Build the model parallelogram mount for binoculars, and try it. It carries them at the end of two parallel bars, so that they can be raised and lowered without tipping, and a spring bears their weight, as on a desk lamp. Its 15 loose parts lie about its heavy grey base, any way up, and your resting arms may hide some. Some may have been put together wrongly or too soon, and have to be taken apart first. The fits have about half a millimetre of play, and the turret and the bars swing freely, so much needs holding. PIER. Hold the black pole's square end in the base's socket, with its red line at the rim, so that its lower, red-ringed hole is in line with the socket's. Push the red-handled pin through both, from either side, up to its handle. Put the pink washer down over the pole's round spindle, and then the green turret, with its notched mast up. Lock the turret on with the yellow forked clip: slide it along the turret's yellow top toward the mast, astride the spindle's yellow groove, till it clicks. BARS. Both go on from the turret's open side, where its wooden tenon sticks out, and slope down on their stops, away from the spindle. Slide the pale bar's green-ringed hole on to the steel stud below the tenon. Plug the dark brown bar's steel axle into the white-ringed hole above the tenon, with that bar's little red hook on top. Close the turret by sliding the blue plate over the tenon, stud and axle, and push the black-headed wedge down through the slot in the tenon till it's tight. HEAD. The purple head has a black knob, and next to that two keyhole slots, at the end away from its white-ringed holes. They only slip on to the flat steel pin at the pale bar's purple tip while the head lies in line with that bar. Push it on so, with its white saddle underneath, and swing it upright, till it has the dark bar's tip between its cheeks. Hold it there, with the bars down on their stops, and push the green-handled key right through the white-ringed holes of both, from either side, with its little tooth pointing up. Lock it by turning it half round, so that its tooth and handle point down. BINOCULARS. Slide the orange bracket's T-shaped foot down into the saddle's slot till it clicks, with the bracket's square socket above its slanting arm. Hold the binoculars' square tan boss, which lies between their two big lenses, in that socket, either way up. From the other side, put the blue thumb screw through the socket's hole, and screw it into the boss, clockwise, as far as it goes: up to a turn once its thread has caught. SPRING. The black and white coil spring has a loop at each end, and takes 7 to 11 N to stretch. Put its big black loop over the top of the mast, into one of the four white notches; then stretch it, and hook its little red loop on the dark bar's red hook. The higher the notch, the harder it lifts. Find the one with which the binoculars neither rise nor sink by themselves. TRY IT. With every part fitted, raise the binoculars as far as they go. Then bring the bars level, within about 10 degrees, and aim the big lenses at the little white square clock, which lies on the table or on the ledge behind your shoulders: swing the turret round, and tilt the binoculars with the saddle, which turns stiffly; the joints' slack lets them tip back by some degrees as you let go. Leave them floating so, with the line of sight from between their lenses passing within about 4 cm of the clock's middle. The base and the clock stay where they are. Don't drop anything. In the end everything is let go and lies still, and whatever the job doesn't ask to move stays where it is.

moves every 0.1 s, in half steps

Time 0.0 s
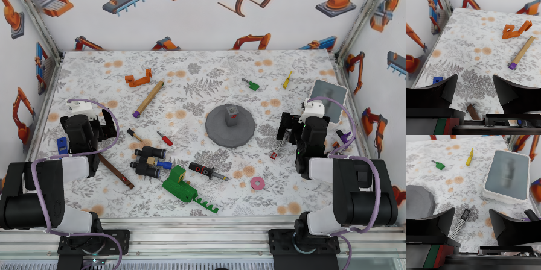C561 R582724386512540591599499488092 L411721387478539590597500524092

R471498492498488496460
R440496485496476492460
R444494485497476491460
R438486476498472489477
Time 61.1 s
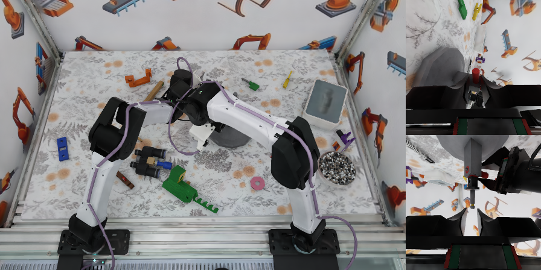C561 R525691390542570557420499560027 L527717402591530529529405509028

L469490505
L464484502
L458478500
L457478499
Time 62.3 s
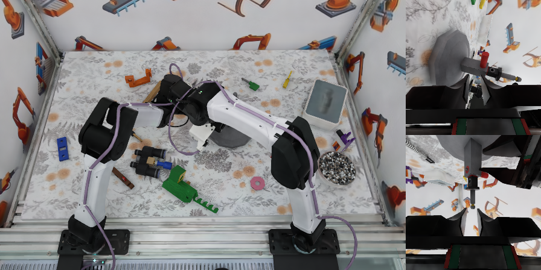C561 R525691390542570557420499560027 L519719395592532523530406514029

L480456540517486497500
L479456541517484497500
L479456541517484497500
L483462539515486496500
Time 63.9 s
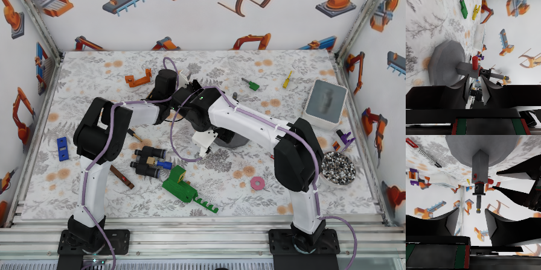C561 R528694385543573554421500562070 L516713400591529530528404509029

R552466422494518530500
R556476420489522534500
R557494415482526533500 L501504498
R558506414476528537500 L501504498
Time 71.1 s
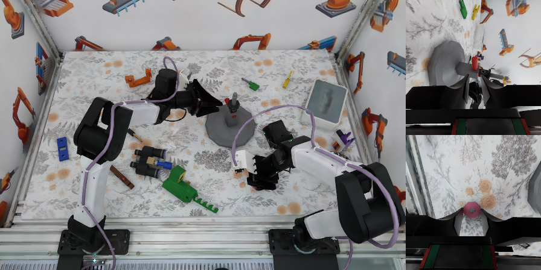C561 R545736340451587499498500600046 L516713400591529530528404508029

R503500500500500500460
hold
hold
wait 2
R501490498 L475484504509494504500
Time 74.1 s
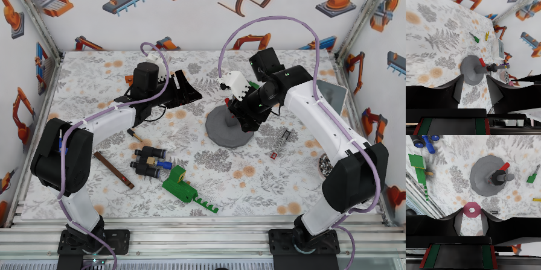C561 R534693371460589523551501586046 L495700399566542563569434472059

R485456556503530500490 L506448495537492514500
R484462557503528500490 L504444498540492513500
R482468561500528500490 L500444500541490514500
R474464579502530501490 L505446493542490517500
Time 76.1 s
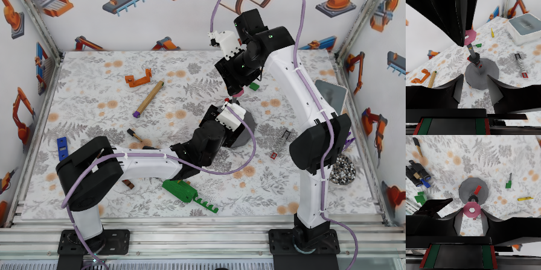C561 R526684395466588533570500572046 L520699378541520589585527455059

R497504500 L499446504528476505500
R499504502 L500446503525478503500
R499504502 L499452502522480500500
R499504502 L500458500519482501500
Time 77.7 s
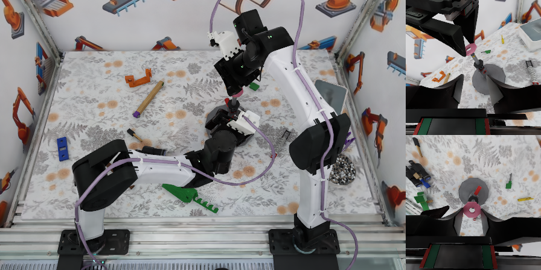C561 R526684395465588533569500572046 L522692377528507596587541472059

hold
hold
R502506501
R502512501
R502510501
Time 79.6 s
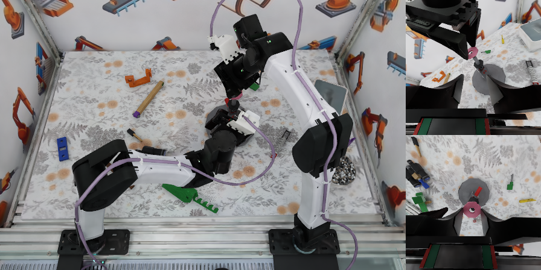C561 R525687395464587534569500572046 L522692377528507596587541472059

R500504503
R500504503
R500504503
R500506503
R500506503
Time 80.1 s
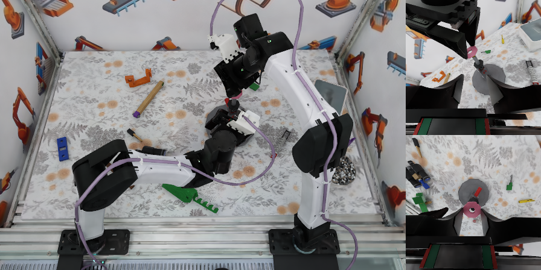C561 R525687395464587534569500572046 L522692377528507596587541472059

R502508501
R502508501
R502508501
R502508501
R504508501
R507508500
R504508501
R504508501
R506508499
R506508499
R506508499
R504508501
R504508501
R504508501
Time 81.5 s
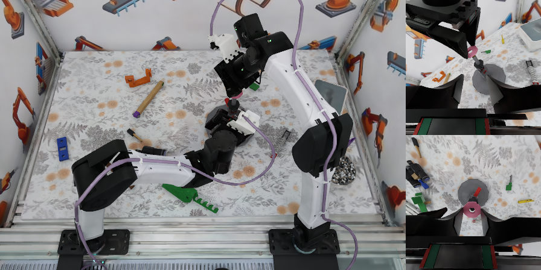C561 R525687395464587534569500573046 L522692377528507596587541472059

R504504498
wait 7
R500504500501500498490
R500506500
R500510500
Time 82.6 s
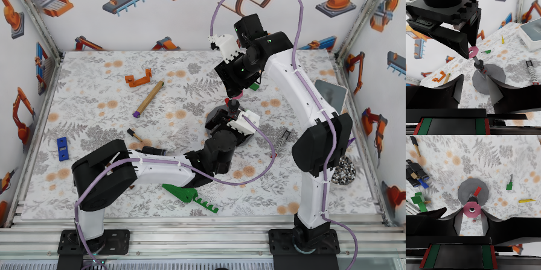C561 R526688395465587533569500573046 L522692377528507596587541472059

R500514500
R499510502
R498502503
R499500502
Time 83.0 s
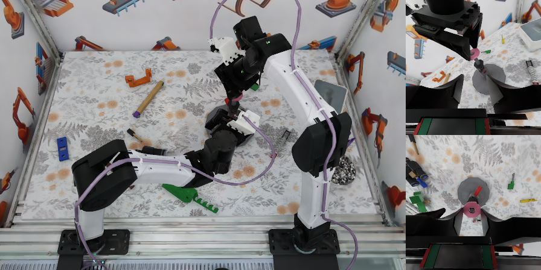C561 R526689395465588533569500573046 L522692377528507596587541472059

R499498502
hold
R499496502
R499494502
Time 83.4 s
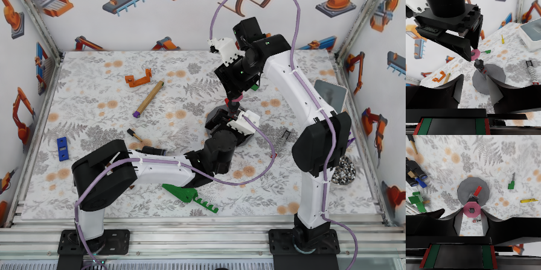C561 R526691395466588532569500573046 L522692377528507596587541472059

R499492502
R499488502
R496488502
R496486502
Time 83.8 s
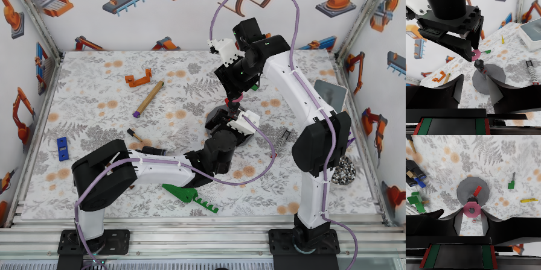C561 R526691395466588533569500572046 L522692377528507596587541472059

R497486500
R499488502
R499492502
hold
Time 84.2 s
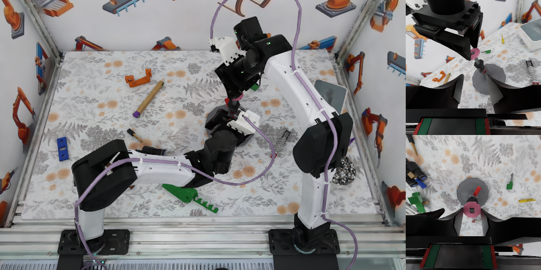C561 R526689395465587534569499572046 L522692377528507596587541472059

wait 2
R499506502
R499512502
R500518500
R501524498
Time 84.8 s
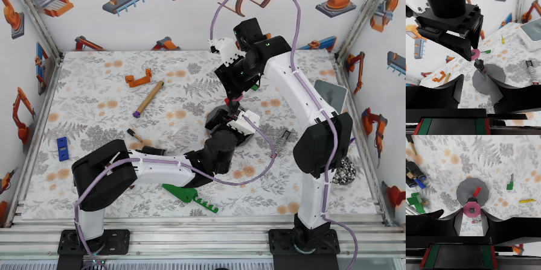C561 R526691395465587534569499572046 L522692377528507596587541472059

R501518498
R498514499
R500514500
R500512500
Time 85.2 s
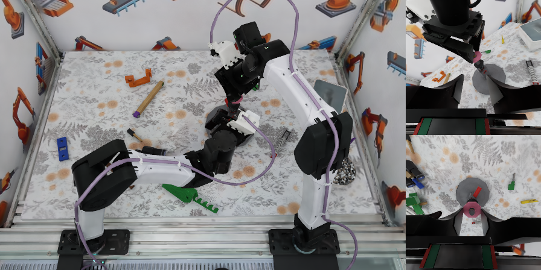C561 R526693395465587534569499572046 L522692377528507596587541472059

R500510500
R498506499
R500506497
R500504497
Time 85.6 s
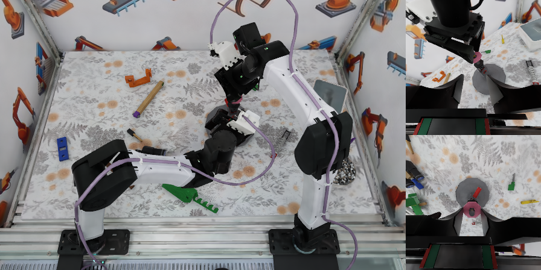C561 R526694396465587534569499572046 L522692377528507596587541472059

R500504497
hold
hold
hold
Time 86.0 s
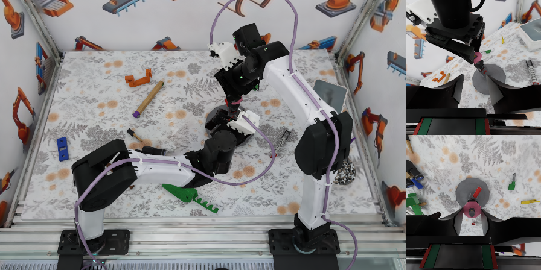C561 R526694395465587534569499572046 L522692377528507596587541472059

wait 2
R501506498
R500512500
R500516500
R499516502
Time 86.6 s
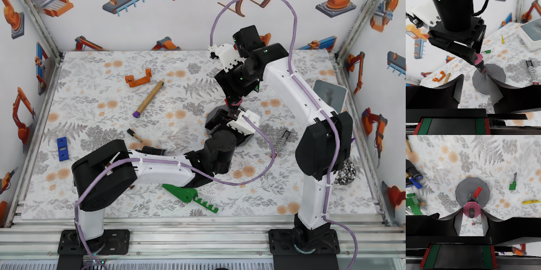C561 R526696395465587534569499572046 L522692377528507596587541472059

R499518502
R499516502
R499516502499500502490
R499516502
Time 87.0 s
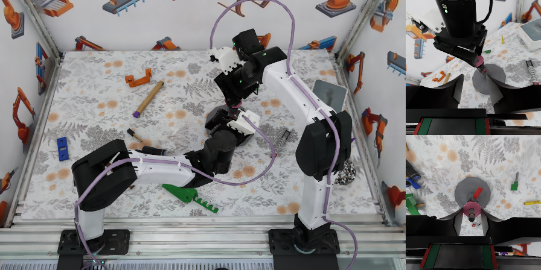C561 R526699395466588534569499572046 L522692377528507596587541472059

R497516500
R497518500497498500490
R497512500
R497508500
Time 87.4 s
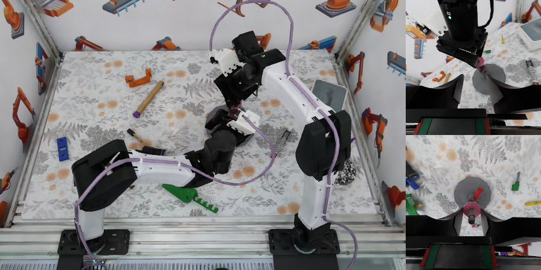C561 R526701395465588534569499573046 L522692377528507596587541472059

R497508500
R497508500
R497508500
R497506500
R499506502
R499506502
R499506502
R499506502
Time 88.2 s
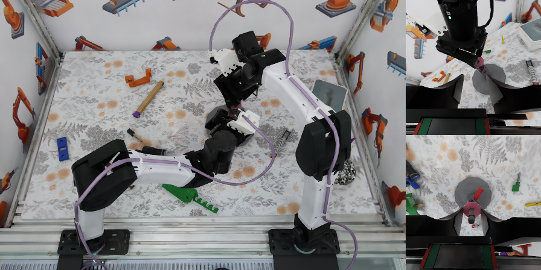C561 R526701395465587533568500573046 L522692377528507596587541472059

R500506503
R500506503
R502506501
R500508500498500496490
R500508500496500495490
R502506501
hold
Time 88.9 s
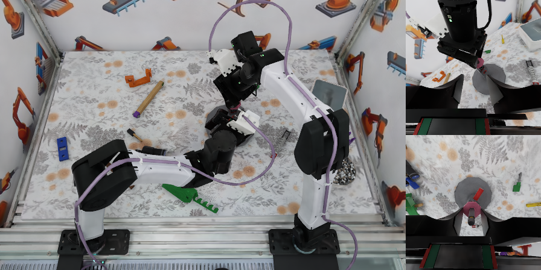C561 R526701396465588532568500573046 L522692377528507596587541472059

hold
hold
hold
hold
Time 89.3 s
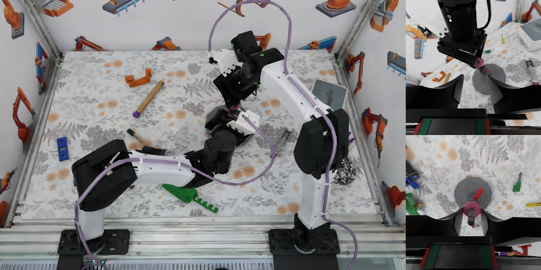C561 R526701396465588532568500573046 L522692377528507596587541472059

hold
hold
R504502498
R504502498
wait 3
R503502500500500497514
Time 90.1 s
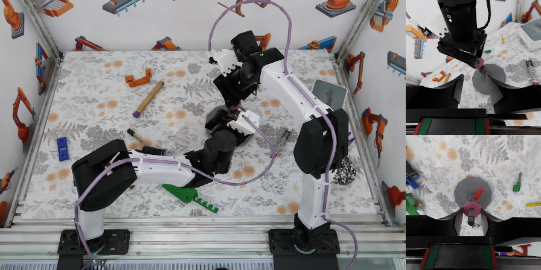C561 R526701396466588532568500573046 L522692377528507596587541472059

R501502498500500497514
R503502500500500497513
hold
R496494499
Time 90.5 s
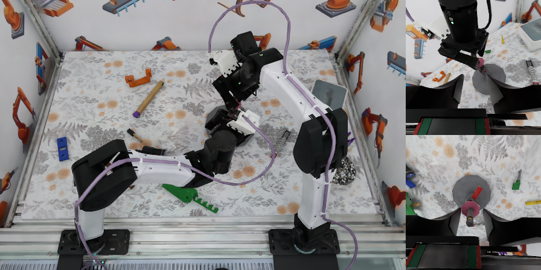C561 R527702396468589532569498573059 L522692377528507596587541472059

R496494499
R496494499
R498488496
R502480494
R504472491
R508466489
R514448480
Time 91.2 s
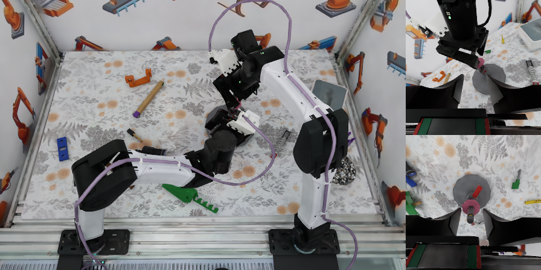C561 R527700395469590531568499573059 L522692377528507596587541472059

R522430472
R520436475
R517446480504500505500
R511458484504500505500
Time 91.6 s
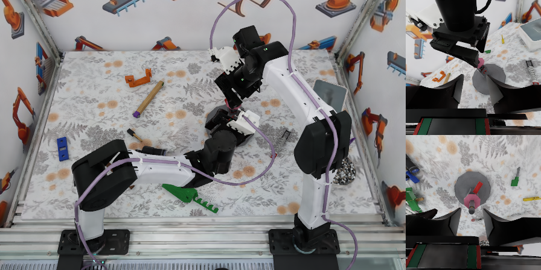C561 R529697393469590530568499574059 L522692377528507596587541472059

R508464489505500506500
R506464492507500507500
R506464495507502507500
R505468493505500506500
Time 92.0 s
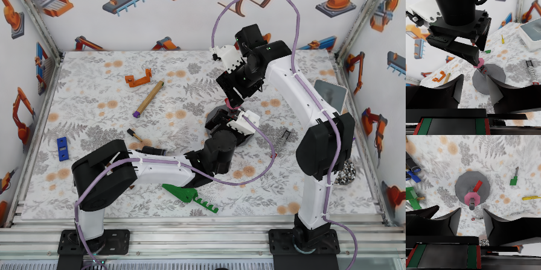C561 R530693392468590531568498573059 L522692377528507596587541472059

R503480495
R500496497
R498504499
R499504502
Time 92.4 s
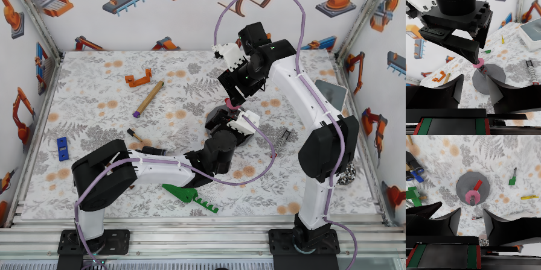C561 R530691391467589532568499574059 L522692377528507596587541472059

R499504502
R499504502
R500504503
R499504502
R499504502
R499504502
R500504503
L500510507490510490500
L498522513481518482500
L497532518469526474500
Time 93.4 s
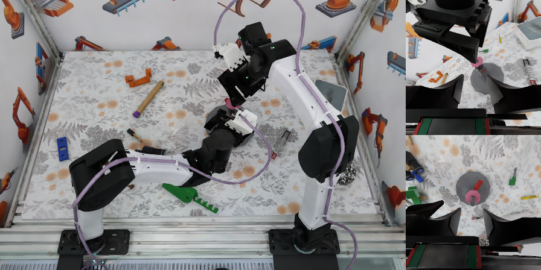C561 R530691391467589532568499574059 L521694378532511594587536466059

L496534519463528469500
L501536513459528469500
L505540506457530467500
L506542502454528468500
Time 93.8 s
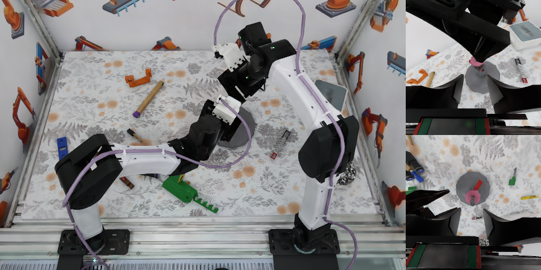C561 R530691391467589532568499574059 L519698383544521588587516453059

L503542500451526468500
L500536497450524467500
L497532493450522467500
L496526492448520466500
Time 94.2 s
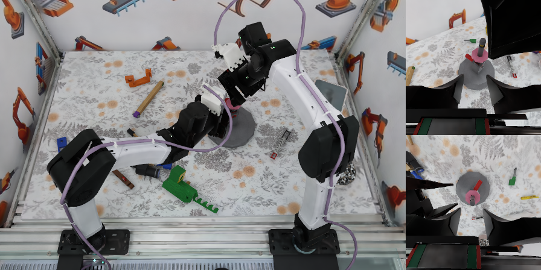C561 R530691392467589532568499574059 L516704385554532578583493445059

L496524492447520468500
L494518491447518468500
L496508492447516468500
L498496496448514466500
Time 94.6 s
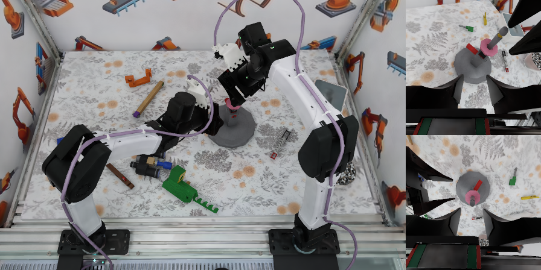C561 R530692392467589531568499574059 L512710385562544565578468446059

L501486498449514465500
R493508471496500509500 L500482503449512465500
R488516443491498516500 L499486502448512466500
R484520415487496522500 L498492499450512470500
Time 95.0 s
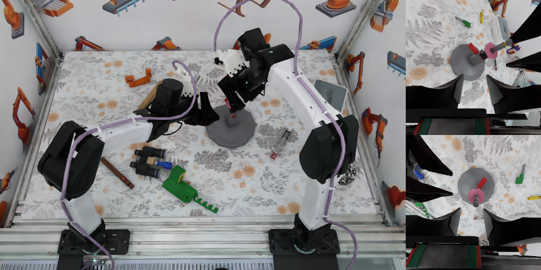C561 R530697387466590525567505575059 L508706387571545554570445454059

R475500407489496529500 L500500497452510474500
R468480417494498533500 L502508497456510479500
R459478415493496534500 L501512498455510481500
R454488412489496534500 L499508502455508481500
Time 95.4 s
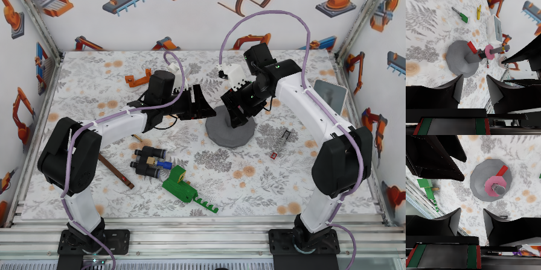C561 R529698374455587519564517575059 L506705388577546544563431464059

R453496411487496530500 L495504504457506482500
R444498409483496527500 L494502505457506482500
R440496412482496526500 L494500505455508481500
R440496414483496525500 L494502505457508482500
